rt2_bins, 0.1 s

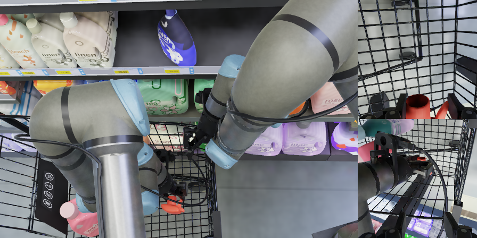R 373 -46 -280, -33 45 -83, -26 -89 -38, 50. L 347 64 -547, -24 -18 -95, -30 -92 25, 54. Camera 4 -7 860, 40 -1 -92, -27 -96 -10

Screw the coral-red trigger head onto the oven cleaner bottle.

0 127 130 125 128 128 128 108 125 124 135 122 144 155 216
